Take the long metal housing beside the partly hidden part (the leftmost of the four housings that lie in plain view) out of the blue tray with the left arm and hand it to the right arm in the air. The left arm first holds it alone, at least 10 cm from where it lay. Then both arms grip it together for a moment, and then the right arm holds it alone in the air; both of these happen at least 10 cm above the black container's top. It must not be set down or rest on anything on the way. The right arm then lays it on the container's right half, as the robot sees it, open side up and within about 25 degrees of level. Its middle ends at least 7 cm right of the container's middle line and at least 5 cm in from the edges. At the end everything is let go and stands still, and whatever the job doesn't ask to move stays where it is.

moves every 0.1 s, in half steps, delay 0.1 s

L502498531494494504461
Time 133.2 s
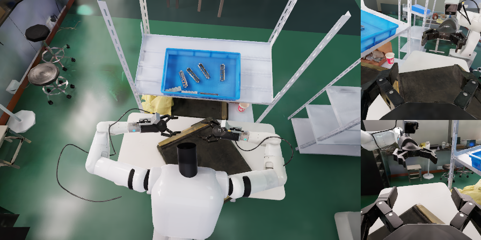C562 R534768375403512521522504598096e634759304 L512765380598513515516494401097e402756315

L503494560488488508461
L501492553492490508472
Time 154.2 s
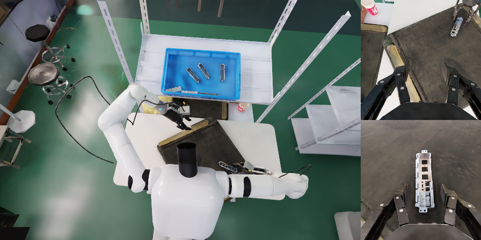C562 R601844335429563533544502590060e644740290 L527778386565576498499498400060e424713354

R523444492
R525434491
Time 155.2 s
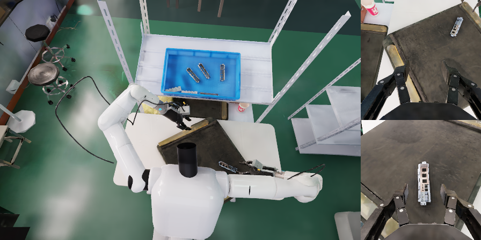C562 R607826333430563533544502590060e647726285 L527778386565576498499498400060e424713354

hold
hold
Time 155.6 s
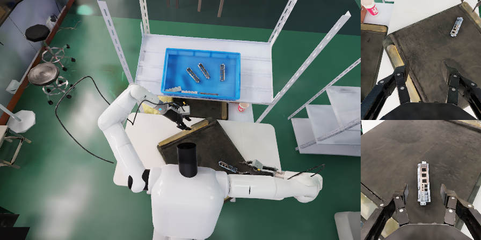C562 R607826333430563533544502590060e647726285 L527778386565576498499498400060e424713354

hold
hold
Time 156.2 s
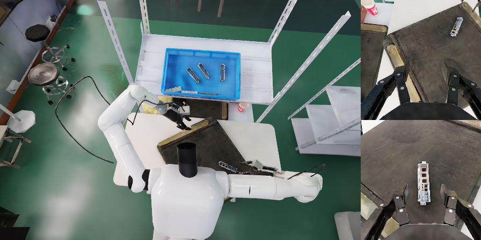C562 R607826333430563533544502590060e647726285 L527778386565576498499498400060e424713354

done
